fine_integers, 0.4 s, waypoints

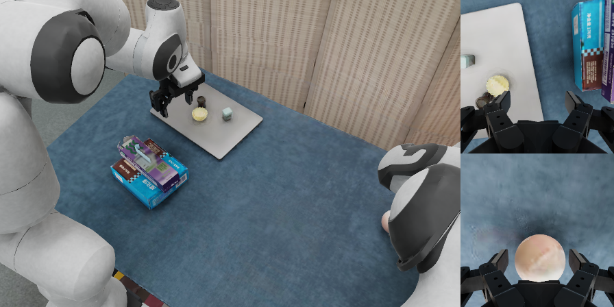R 573 -244 34, -3 17 -99, -98 -20 0, 78. L 503 398 138, 2 4 -100, -96 29 -1, 72. Camera -62 -162 943, 51 34 -79, 56 -83 0
57262,-24413,3385,-23373,19173,1987,7774,50344,39815,13848,-18507,24890,336,7152

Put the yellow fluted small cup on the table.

57036,-24412,3579,-23354,19196,1988,6710,57074,39207,10672,-16663,26592,-49,7154
